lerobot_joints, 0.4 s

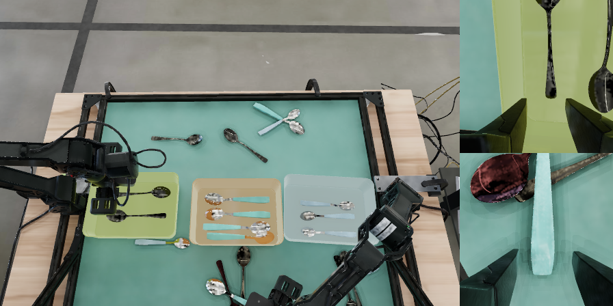R joints 42 133 109 -61 15 71, -289 -87 37, 14 23 -96, 88 -48 1, 41. L joints 6 61 42 -70 -7 6, 36 319 101, 12 -2 -99, -99 0 -12, 30. Camera -290 -16 1016, 42 2 -91, 0 -100 -2
{"right_j1.pos": 42.4, "right_j2.pos": 133.5, "right_j3.pos": 109.4, "right_j4.pos": -60.6, "right_j5.pos": 15.1, "right_j6.pos": 70.6, "right_grip.pos": 51, "left_j1.pos": 5.8, "left_j2.pos": 60.9, "left_j3.pos": 41.8, "left_j4.pos": -69.6, "left_j5.pos": -7.0, "left_j6.pos": 5.9, "left_grip.pos": 37}

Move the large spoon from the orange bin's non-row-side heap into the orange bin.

{"right_j1.pos": 43.0, "right_j2.pos": 133.6, "right_j3.pos": 107.4, "right_j4.pos": -58.3, "right_j5.pos": 16.7, "right_j6.pos": 71.7, "right_grip.pos": 51, "left_j1.pos": 5.8, "left_j2.pos": 60.9, "left_j3.pos": 41.8, "left_j4.pos": -69.6, "left_j5.pos": -7.0, "left_j6.pos": 5.9, "left_grip.pos": 38}
